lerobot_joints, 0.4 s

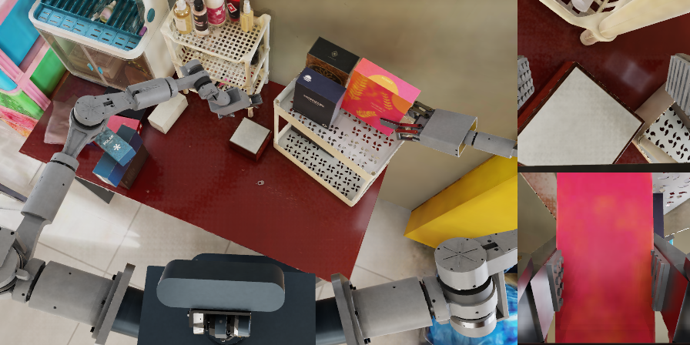R joints -36 6 4 -106 25 -28 -126, 470 -370 367, 49 74 -46, -84 55 0, 37. L joints 5 89 8 -42 85 -42 105, 601 22 124, 33 -25 -91, 24 -91 34, 80. Camera -40 -48 1334, 33 1 -94, 4 -100 0
{"right_j1.pos": -36.3, "right_j2.pos": 6.0, "right_j3.pos": 3.6, "right_j4.pos": -105.6, "right_j5.pos": 25.1, "right_j6.pos": -27.5, "right_j7.pos": -125.8, "right_grip.pos": 46, "left_j1.pos": 5.3, "left_j2.pos": 89.0, "left_j3.pos": 7.7, "left_j4.pos": -42.4, "left_j5.pos": 85.4, "left_j6.pos": -42.0, "left_j7.pos": 104.8, "left_grip.pos": 100}

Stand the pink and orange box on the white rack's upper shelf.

{"right_j1.pos": -38.3, "right_j2.pos": 7.3, "right_j3.pos": 3.9, "right_j4.pos": -104.6, "right_j5.pos": 27.6, "right_j6.pos": -28.0, "right_j7.pos": -129.4, "right_grip.pos": 0, "left_j1.pos": 5.3, "left_j2.pos": 89.0, "left_j3.pos": 7.7, "left_j4.pos": -42.4, "left_j5.pos": 85.4, "left_j6.pos": -42.0, "left_j7.pos": 104.8, "left_grip.pos": 100}
